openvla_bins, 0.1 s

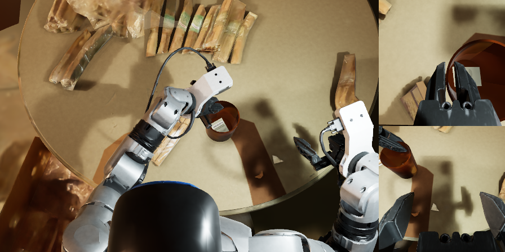R 257 13 705, -34 -44 83, 92 -36 19, 84. L 72 -51 854, 64 -1 77, 47 80 -38, 11. Camera 850, 1 -36 -93

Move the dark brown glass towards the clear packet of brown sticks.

128 128 128 128 128 128 255 128 128 128 128 128 128 108
